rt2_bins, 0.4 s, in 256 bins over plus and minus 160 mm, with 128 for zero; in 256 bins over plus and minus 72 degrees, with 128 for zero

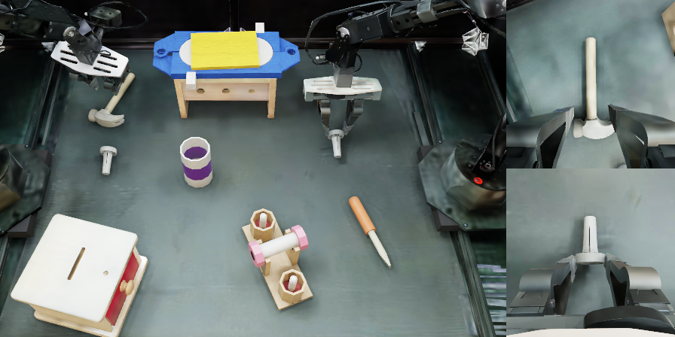R 132 -212 43, -28 1 -96, -1 100 1, 29. L 228 275 69, 25 -8 -96, -34 -94 -1, 39. Camera -500 -11 857, 55 -3 -84, -2 -100 2

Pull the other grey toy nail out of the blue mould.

0 128 128 120 128 128 128 184 128 128 128 128 128 128 93
